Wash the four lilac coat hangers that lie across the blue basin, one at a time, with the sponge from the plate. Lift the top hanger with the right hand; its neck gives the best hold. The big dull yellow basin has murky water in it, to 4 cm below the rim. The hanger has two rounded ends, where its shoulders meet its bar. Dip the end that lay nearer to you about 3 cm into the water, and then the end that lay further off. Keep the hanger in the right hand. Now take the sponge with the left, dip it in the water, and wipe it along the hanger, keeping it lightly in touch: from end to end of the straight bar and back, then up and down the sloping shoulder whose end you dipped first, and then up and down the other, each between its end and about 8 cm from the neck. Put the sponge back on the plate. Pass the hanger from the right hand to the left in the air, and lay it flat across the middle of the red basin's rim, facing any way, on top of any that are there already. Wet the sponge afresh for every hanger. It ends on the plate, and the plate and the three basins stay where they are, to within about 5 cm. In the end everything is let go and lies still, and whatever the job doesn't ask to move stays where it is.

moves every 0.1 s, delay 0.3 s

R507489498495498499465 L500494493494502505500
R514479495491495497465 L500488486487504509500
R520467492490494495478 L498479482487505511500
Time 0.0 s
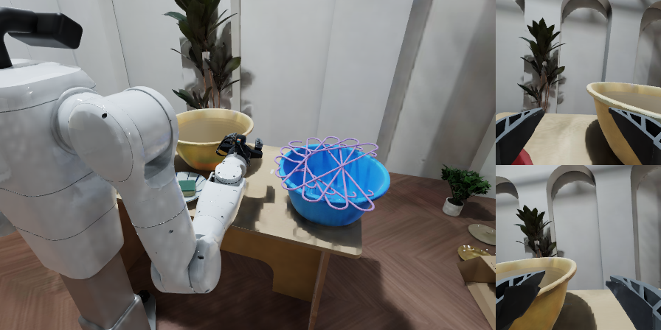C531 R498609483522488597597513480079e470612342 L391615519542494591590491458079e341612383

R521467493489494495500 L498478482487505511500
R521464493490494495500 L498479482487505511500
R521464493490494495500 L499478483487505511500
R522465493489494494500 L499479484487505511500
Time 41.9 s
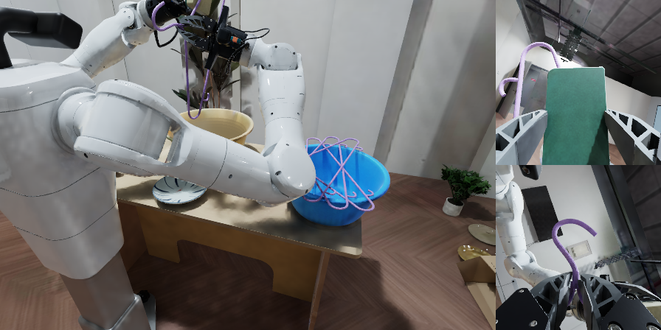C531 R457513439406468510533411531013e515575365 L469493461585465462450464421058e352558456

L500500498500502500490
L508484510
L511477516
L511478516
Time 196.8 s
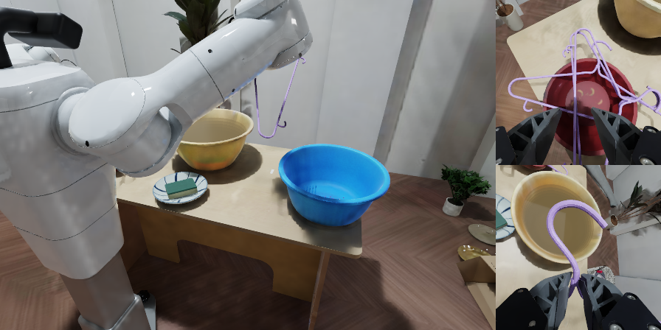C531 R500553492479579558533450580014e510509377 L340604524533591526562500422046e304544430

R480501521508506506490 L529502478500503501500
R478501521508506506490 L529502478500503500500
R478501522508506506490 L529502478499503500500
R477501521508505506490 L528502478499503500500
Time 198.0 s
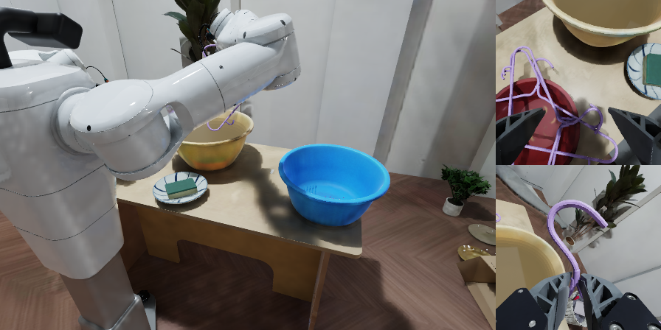C531 R475551522484543589566438542014e508523389 L376606499536590523554500416078e301543425

R483529516505504505490 L527511478499503501500
R485531513504503504490 L526512478499503500500
R487534512503503503490 L526512479
R490536511502502502490 L526514479499503500500
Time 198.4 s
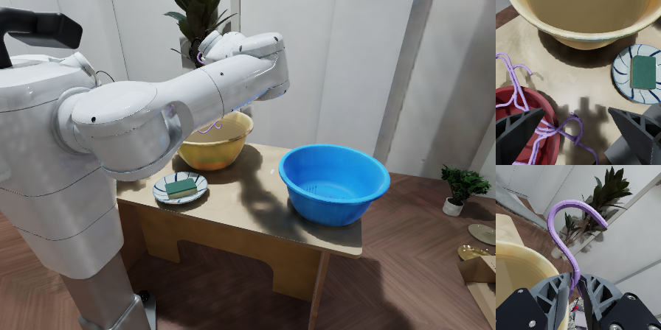C531 R468559529487533594573439532014e505531396 L387609492536591522552500414078e302542428

R491537509501501501490e491528510 L526514479499503501500
R495533506501502501490e493526507 L524515480499503501500
R495528504 L523515480
R495506502499501504490 L521516481499502500500
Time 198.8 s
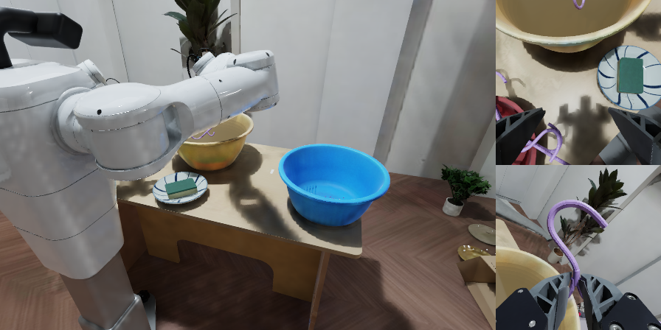C531 R464569534488528595575440527014e502538400 L397613485537590521549500413078e305542432

R496486499498500506490 L520516481
R495470498497500509490 L518517482499502501500e513495513
R495465498497500512490 L518517483e515494514
R492467497496500515490 L516515486500502501500
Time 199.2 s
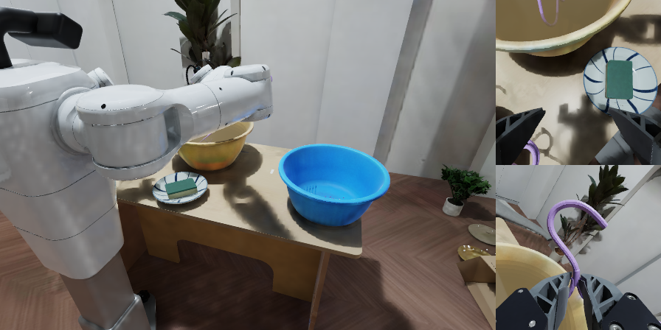C531 R462576535488529595578444526014e500544402 L406618479538590520547500412078e310542437

R491473496495501517490 L516514486
R490479496495500517490 L514515485499502501500
R490484496495500517490 L514515485
R492492497494501518490 L513514487499502500500
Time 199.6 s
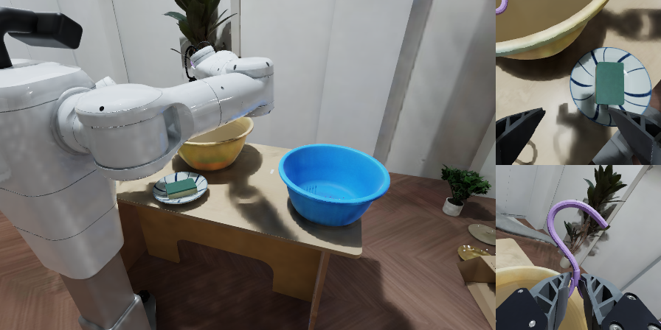C531 R458563534482532593589465530014e501540401 L415624473538590520545500411078e316542443

R492498497494501518490e499514501 L512514488
R491502497493500518490e499516501 L510514489
R489503496493500519490 L510513489
R489504496494500518490 L509512490499501501500e513500508
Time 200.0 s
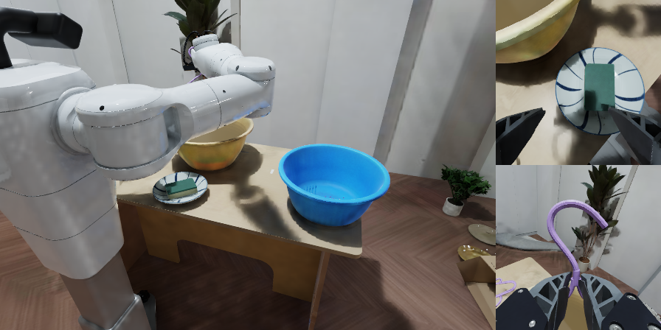C531 R454558532474533591594488531014e501541401 L420628469539590519543500410078e321543446

R489506496494500518490 L509511491e513500507
R490511496493500518490 L507509493
R490515497493500518490 L507509492500501501500
R490523497494501517490 L506509492
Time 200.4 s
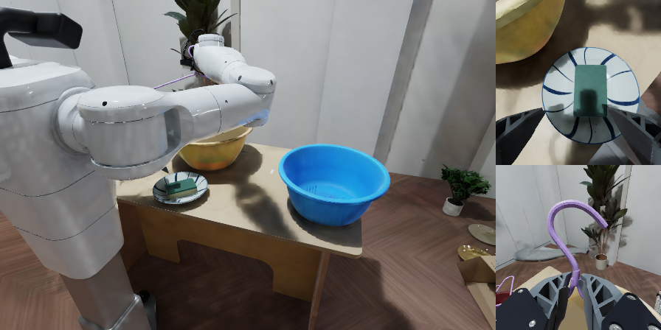C531 R449558531465533588594516532014e500547401 L425632465539590518542500409078e326544449

R490529496494501517490 L506509493
R490535495494500515490 L504508494
R491536496495499513490 L504507494
R494533498496500509490 L503506495499501500500
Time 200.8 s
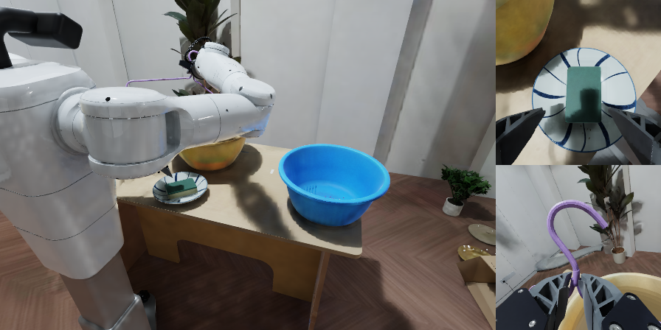C531 R445564529457530585586542529014e500553401 L428634463539590518541500409078e330545451

R497528498497500506490e494520498 L503506495
R498502499499500502490e497508499 L501505497
R501481500499500499490 L499504498
R501463501501500496490 L498503499
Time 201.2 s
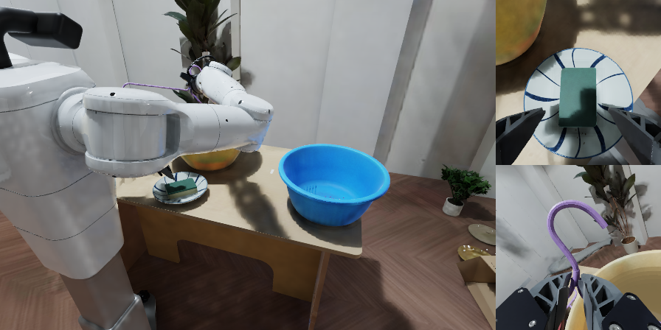C531 R441576528452527583578557527014e498561400 L431636461539590517541500409078e332546452

R502460501503500495490 L498502499
R502464500502500496490 L498502499
R503471500501500497490 L498502499
R503475501502500497490 L498502499
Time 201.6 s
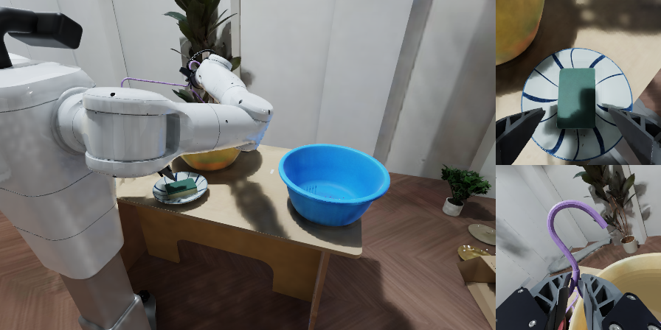C531 R442566528453529583580554526014e498559401 L431637461539590517540500409078e333546453

R502486501
R501490500
R501491500
R501488500500500498490
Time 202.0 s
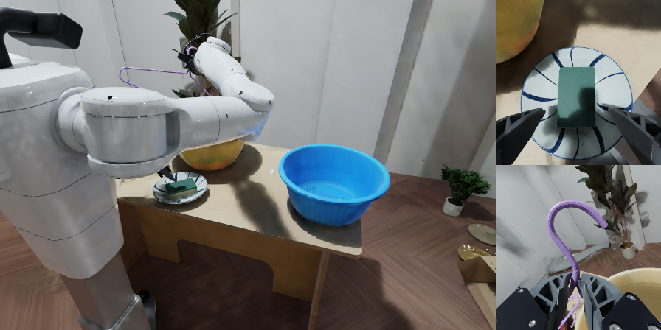C531 R443557529454529584582551527014e499554402 L431637461539591517541500409078e333547452

R501490500
R501492500e498500502
R501493501e498502502
R501494501501500499490
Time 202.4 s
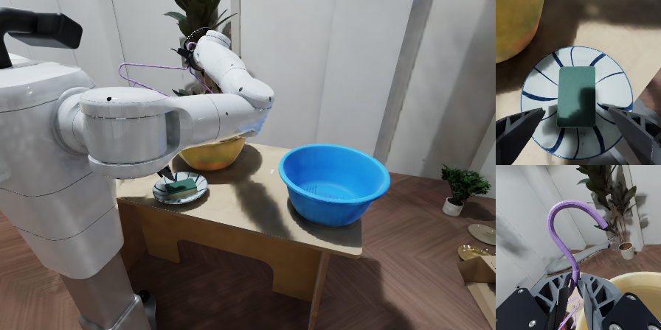C531 R443553529454530584582550527014e498552402 L430637461539591517541500409078e332547452

R501495500
R500496500
R500499500
hold
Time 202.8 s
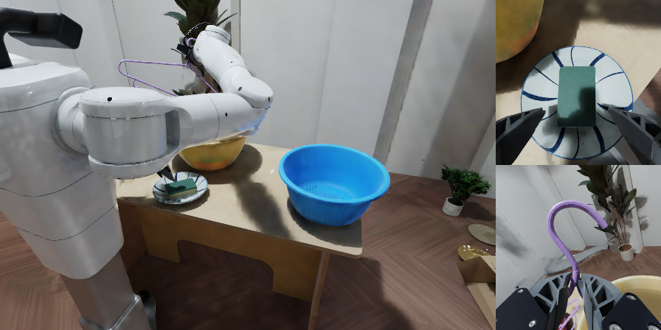C531 R443550529455529584583549528014e498552403 L430637461539591517541500409078e332547452

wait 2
R507497492502499498490 L505513502501501498500
R513492484505498496490 L510527505502502496500
R521489478508497495490 L511535505
R522488475509497495490 L511534505500500499500
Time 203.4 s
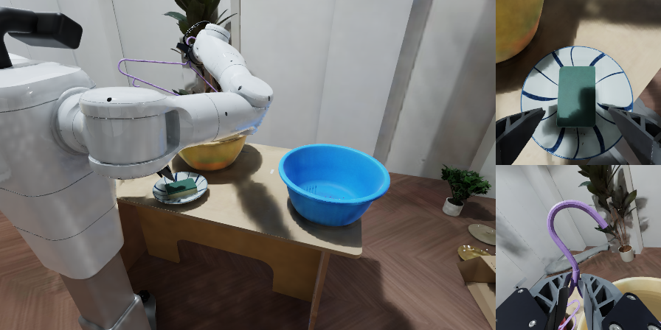C531 R443549528454529584583548529014e499551402 L431638461540590517540500408078e333547453

R524489474509497494490 L510525505
R522488473509496494490 L507519504
R523488474509497495490 L505509503500499500460
R523488474509497495490 L502503501500500500460e500506499
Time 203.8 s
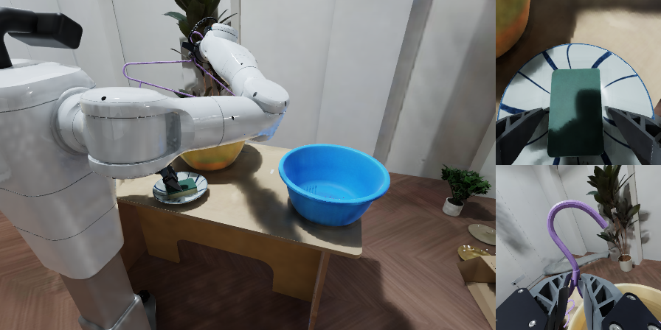C531 R451543518452522585585536539014e508552393 L436651463543588518538500408078e338553454

R522488474509497494490 L501500501500500500460e498504499
R523487474509497494490 L501499502500499500460
R522487473510496494490e513503472 L501499502500499500460
R522488473510496494490e512504472 L501499502500500499460
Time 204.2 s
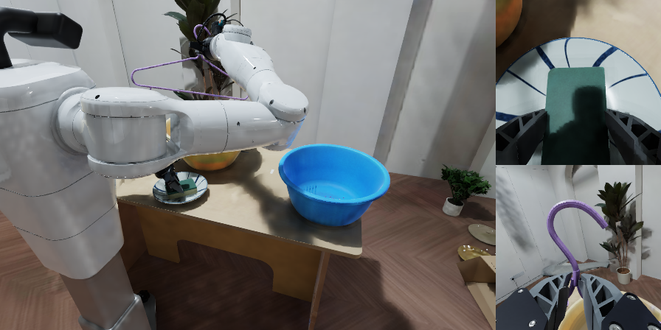C531 R460538508449514585585524547014e516552382 L437654463543589517538500408058e340556454

R520489473510496494490 L501492501
R519489474510497493490 L500485501
R517489475510497493490 L501474500501499500490
R515489475511496494490 L501467500
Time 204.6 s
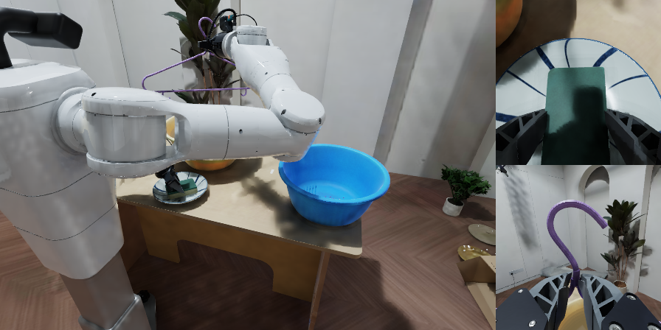C531 R466533498445508583583511555014e520552372 L437653463543589517539499408058e340555454

R514490476511496494490 L502463499501499498490
R513492477510496493490 L502462500501498497490
R511492478510496493490 L501463499
R510492479510497494490 L502463499502499498490e489494496
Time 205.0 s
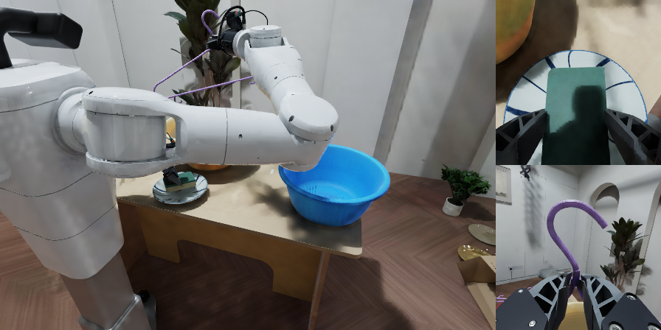C531 R472527488440500580580494560014e523551362 L437644463542589518540500408058e337552454

R508493479510497494490 L502462499502498498490e489495496
R506493479510496493490 L502463497
R504494482509496494490 L502465499501499498490
R503495486508497495490 L501470500
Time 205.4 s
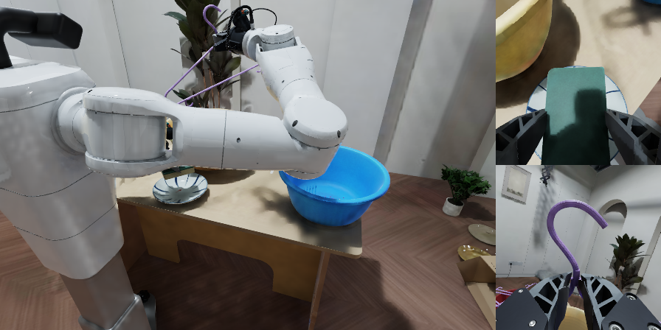C531 R476523478435493575574475562014e524550354 L436628462544588521543500410058e332547452

R503498489506498496490 L501476499502499499490
R502500494503499498490 L501486500
R501500495502499498490 L501488500
R500499494503499498490 L500488500
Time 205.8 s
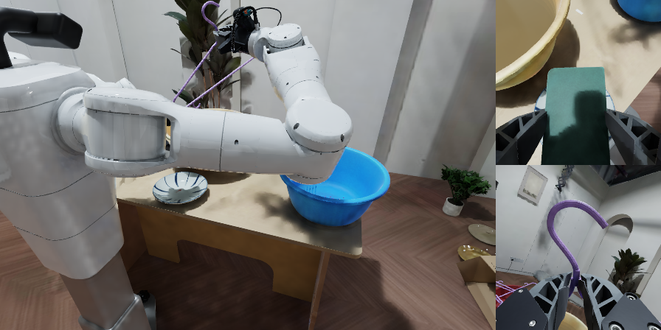C531 R477520472430489571569463562014e525549351 L436617462544587522545500411058e330544451

R501498494503499498490 L501487501
R500500495503499498490 L501489500500499499490
R500500496503499498490 L500490500
R500501496 L500491500
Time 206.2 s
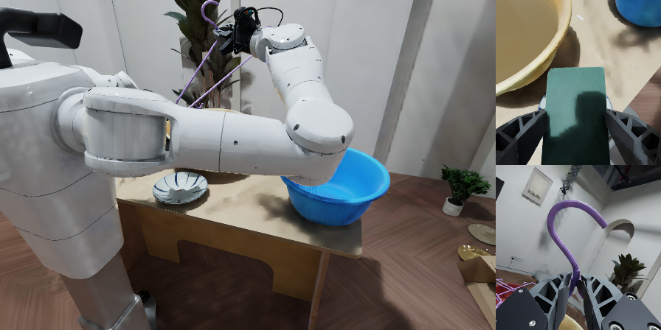C531 R477519470429488569567458562014e525549349 L436612462545587523545500411058e330542451

R500500496502500498490 L500491500
R500499496 L500492500
R501500498 L501494501
L501497501
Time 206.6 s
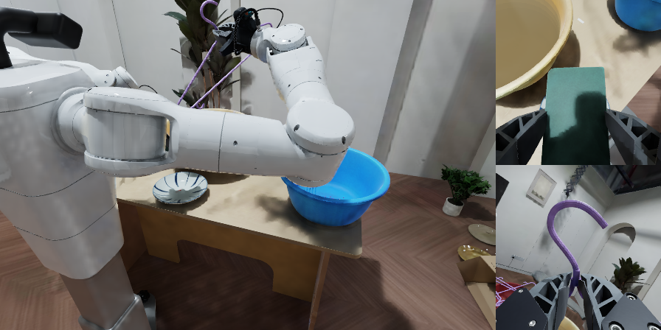C531 R477519468428487568565454561014e525549348 L436609461545586523546499411058e329541451

hold
hold
hold
R496500495505498497490 L501488503501498499490
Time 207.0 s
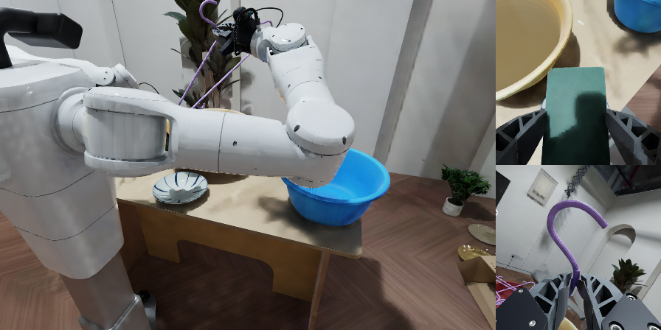C531 R477519468428487568565454560014e525549348 L436608461545586523546500411058e329540451

R492498490509496495490 L501477505502497498490
R490498488510495494490 L505477517502497497490
R490498488510496494490 L507484527502497497490
R490498488510496494490 L507493534502496498490
R490497488510496494490 L507498534501497499490
R491497488509496494490 L507501534500497499490
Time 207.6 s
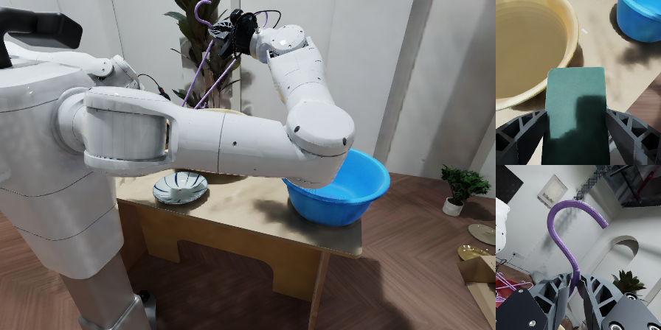C531 R474518464423484562558442557014e525549347 L438601466546585526549500413058e329538451

R490497488509496494490 L507501534501496498490
R491498489509496494490 L507501534501497498490
R491498489509496494490 L507501534500497498490
R491498490509496495490 L507502535500496499490
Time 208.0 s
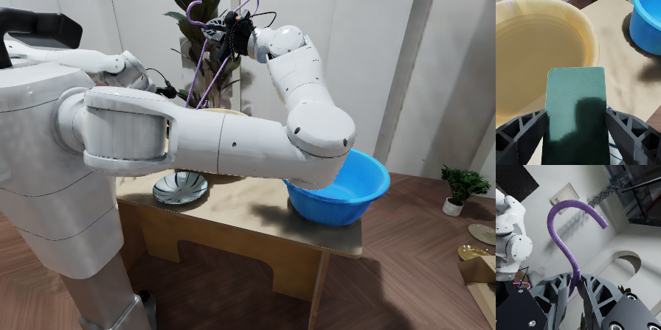C531 R470516459418483555549429551014e525549347 L441600480547583530553501415058e332538452

R491497490508496495490 L507503534501497499490
R491498491507497495490 L507506533501497499490
R491497491508497496490 L506509533500497499490
R492496491507497496490 L506515531500497499490
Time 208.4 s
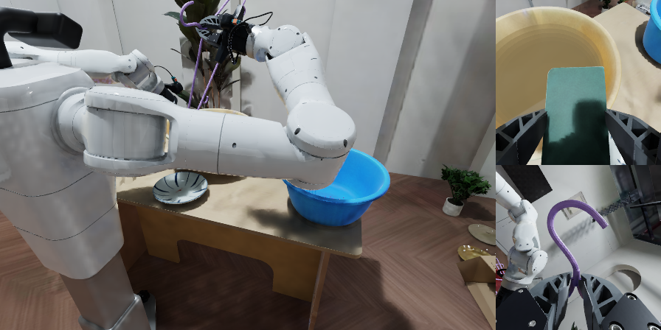C531 R466515454414483548539418543014e525549347 L444600495548581534557501418058e337539454

R493497493506497496490 L505520529500497499490
R493497493506497497490 L504526524500498499490
R493497493506497497490 L503529522500498499490
R494498494506498497490 L502534517
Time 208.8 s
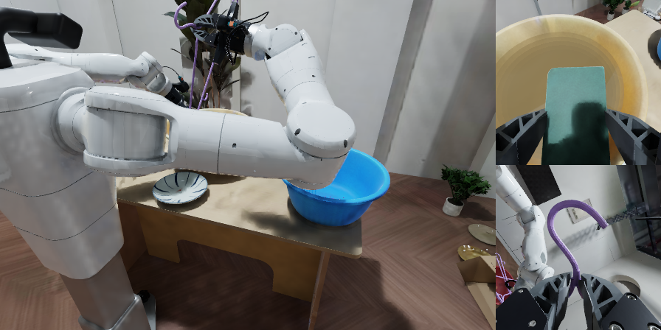C531 R464515451411484543533413536014e525549347 L447603507548580536559500419058e342541456

R494498494505498497490 L502536514500498500490
R494497494504498498490 L501537510
R494498495504498497490e499506505 L501537507
R496498497503498498490e499507505 L500534506
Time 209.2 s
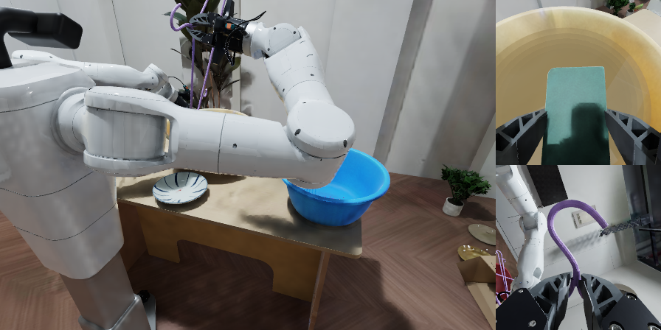C531 R461514448409485539527408530014e525550348 L449615516549579538561500421058e348546457

L500532506
L499508501499501497490
L498486496499503493490
L498469496500505490490
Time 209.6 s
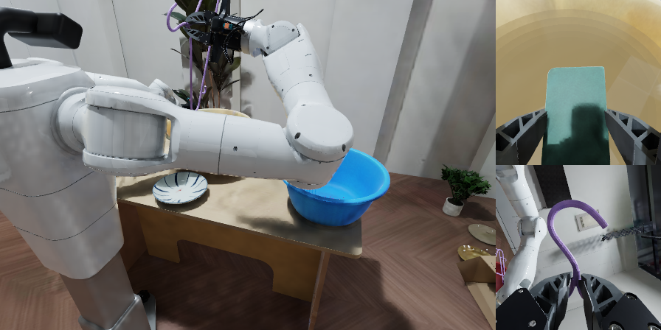C531 R460513447408486536524407527014e525551349 L450628519549579538562500421058e350550457

L499465495500506489490
L499465494499506488490
L499465493499506488490
L498466491500506488490e476502492
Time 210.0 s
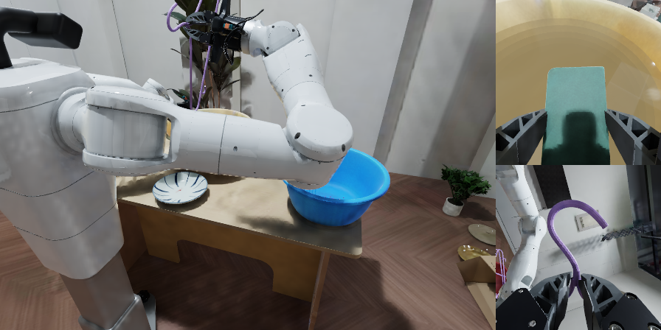C531 R460513447408486536524407527014e525551349 L450621517558574534557493418058e346550456

L498466490500507487490e477504491
Re499506501 L498468486498507486490
Re499507502 L497470484498507486490
L497472481499508485490
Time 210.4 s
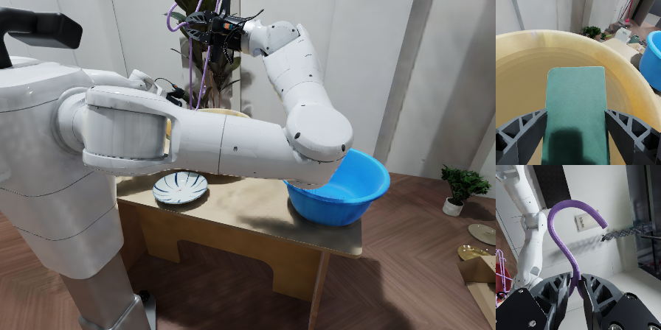C531 R460513447408486536524407527014e525551349 L449607514573562528547483413058e337548454

L496474479499508485490
L496478476499508485490
L496479473499508485490
L495483471498509485490
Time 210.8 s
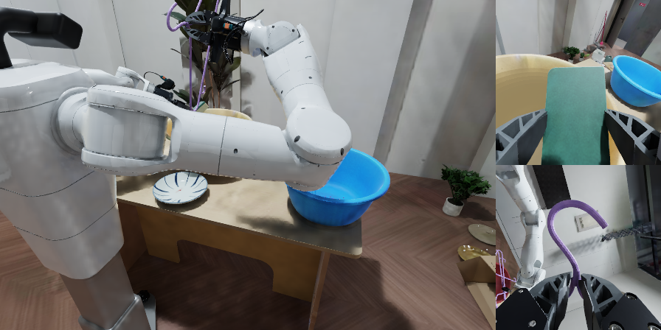C531 R460513447408486536525407527014e524552350 L448594507587546518532473409058e328549450

L495483470498509484490
L495484471498508484490e488513490
L495484470498508484490e490513491
L495483470498508484490
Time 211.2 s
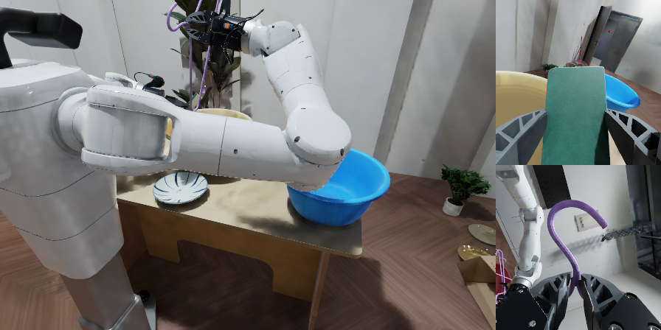C531 R460513447408486536524407527014e524553350 L447583495598522504511465407058e321552446

L495484470498509485490
Re499506501 L496485473499508486490
Re499507502 L496488478499506488490
L497490481499505490490
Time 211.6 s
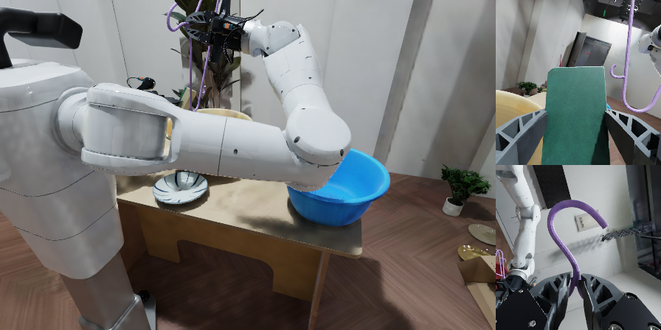C531 R460513447408486536524407527014e524553350 L445575483600499491491463408058e318555443

L498495489499503495490
L499496491499503496490
L499494490499503495490
L499496490499503495490
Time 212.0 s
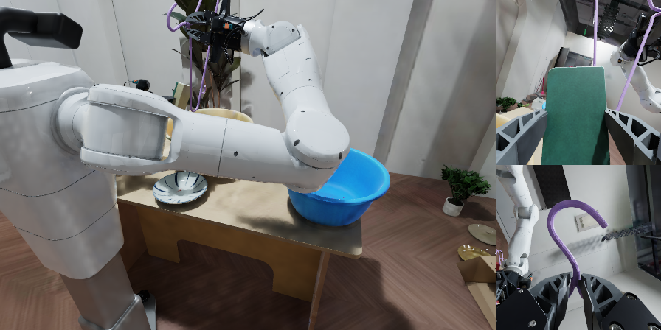C531 R460513447408486536524407527014e524554351 L443571476598485485480464409058e318557442

L499496491500503496490
L499496493500502496490
L498496494500502496490
L499497493499502496490
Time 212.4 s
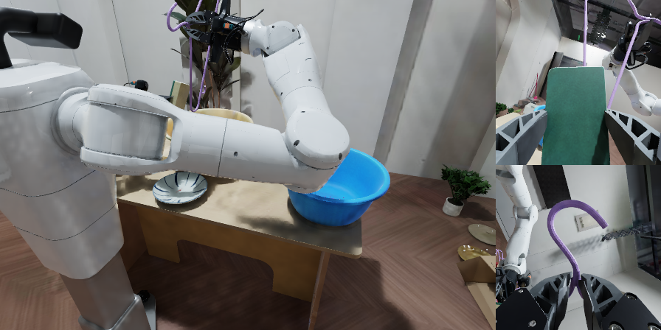C531 R460513447408486536525407527014e524554351 L443569473596479481475465410058e318558442

L499497494499501497490
L499499496
Re499505501 L499500498
Re499505501
